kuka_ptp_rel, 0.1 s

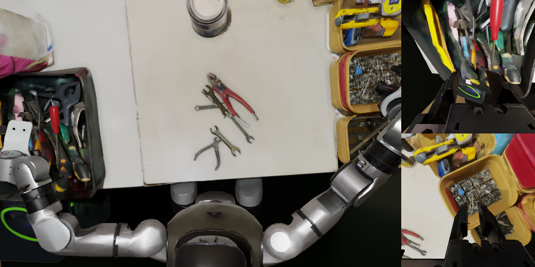R joints -75 -63 8 56 13 80 31, 342 -404 173, 48 -18 -86, -35 -94 0, 17. L joints -77 103 -75 25 -14 61 -67, 179 491 186, 2 41 -91, -15 -90 -41, 47. Camera 292 -7 874, -9 6 -99, 0 -100 -6

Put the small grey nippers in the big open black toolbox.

R: GRIP(17.7)
L: PTP_REL {A1 -0.12, A2 -0.73, A3 0.00, A4 0.06, A5 0.68, A6 -0.96, A7 -0.54}
L: GRIP(48.1)
